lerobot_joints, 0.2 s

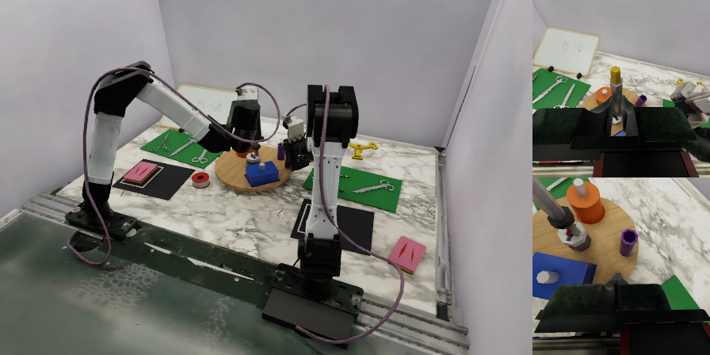R joints 17 110 53 22 -32 -23, 415 -96 46, 50 71 -50, 82 -57 3, 0. L joints -56 112 65 34 -69 -16, 392 13 172, 97 25 -9, 25 -96 8, 16. Camera -473 -370 673, 75 29 -59, 37 -93 0
{"right_j1.pos": 17.1, "right_j2.pos": 110.4, "right_j3.pos": 52.9, "right_j4.pos": 22.0, "right_j5.pos": -31.9, "right_j6.pos": -22.8, "right_grip.pos": 0, "left_j1.pos": -55.7, "left_j2.pos": 111.7, "left_j3.pos": 65.3, "left_j4.pos": 33.8, "left_j5.pos": -69.0, "left_j6.pos": -16.4, "left_grip.pos": 18}

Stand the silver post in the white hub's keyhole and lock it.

{"right_j1.pos": 17.2, "right_j2.pos": 110.6, "right_j3.pos": 52.6, "right_j4.pos": 19.9, "right_j5.pos": -31.3, "right_j6.pos": -22.5, "right_grip.pos": 0, "left_j1.pos": -55.2, "left_j2.pos": 109.1, "left_j3.pos": 67.3, "left_j4.pos": 25.0, "left_j5.pos": -67.5, "left_j6.pos": -16.3, "left_grip.pos": 0}
